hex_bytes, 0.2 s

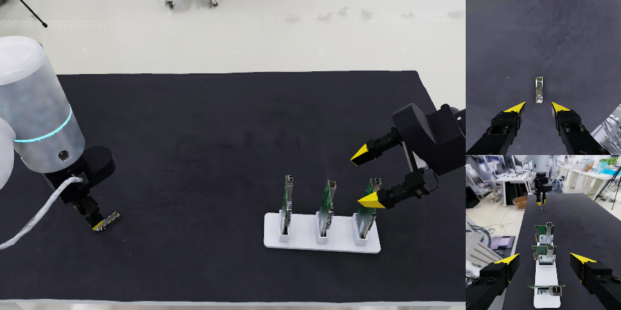R 204 509 399, -71 70 5, 8 1 100, 83. L -308 642 424, 0 100 0, 70 0 -71, 42. Camera 696, -2 74 67, 100 3 0

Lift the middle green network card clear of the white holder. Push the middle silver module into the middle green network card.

80481C9297EF7F08020237D77FD8E28137EF7FC9A7
